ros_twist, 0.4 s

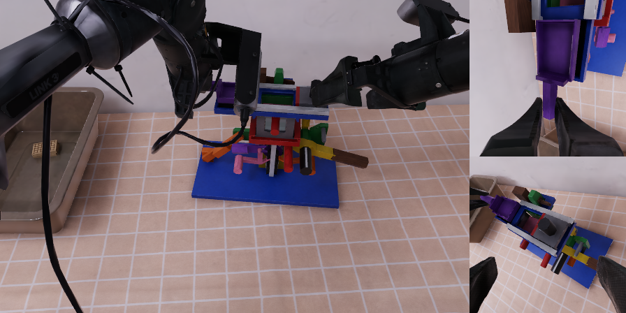R 415 -125 224, 46 58 -67, 41 -81 -42, 99. L 476 76 207, 53 -3 -85, -84 11 -53, 13. Camera 14 18 543, 68 2 -73, -1 -100 -3

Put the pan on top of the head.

right_twist: {linear: {x: 0.000, y: 0.000, z: 0.000}, angular: {x: 0.00, y: 0.00, z: 0.00}}
right_gripper: {position: 0.100}
left_twist: {linear: {x: 0.000, y: -0.001, z: -0.017}, angular: {x: 0.00, y: 0.00, z: 0.00}}
left_gripper: {position: 0.000}
